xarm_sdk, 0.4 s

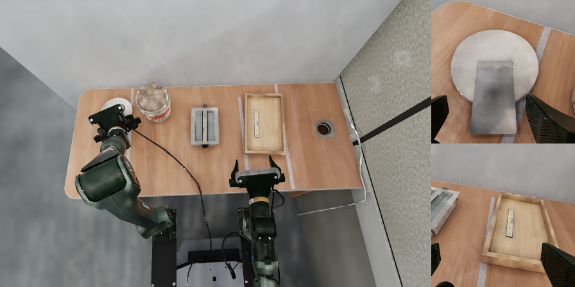R 178 -156 114, 92 -1 -39, 5 -99 15, 100. L 360 331 42, 63 32 -71, 45 -89 0, 79. Camera -12 -22 850, 33 -1 -94, -3 -100 1
right.set_servo_cartesian([178.1, -156.1, 113.9, 159.0, -65.5, 22.3])
right.set_gripper_position(850)
left.set_servo_cartesian([360.3, 331.5, 41.5, -179.6, -45.0, 26.3])
left.set_gripper_position(670)

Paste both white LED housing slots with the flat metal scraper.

left.set_servo_cartesian([361.6, 322.3, 18.8, -180.1, -44.8, 25.6])
left.set_gripper_position(666)
